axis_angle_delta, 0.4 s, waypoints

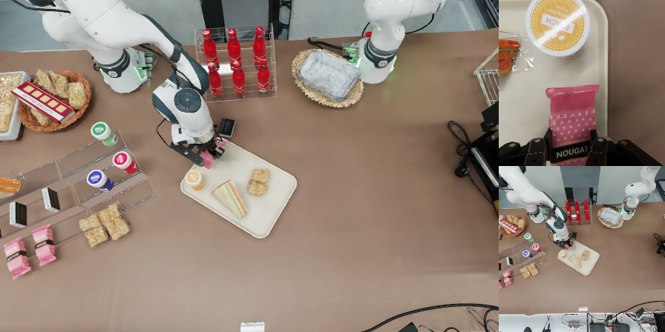R 400 378 67, -3 0 -100, -57 -82 2, 41. Camera 863 541 1051, -38 -2 -92, 4 100 -4

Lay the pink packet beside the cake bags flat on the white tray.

position: 0.7 0.6 -3.2; rotation: -0.06 -0.82 -0.56 1.8; gripper: 0.1
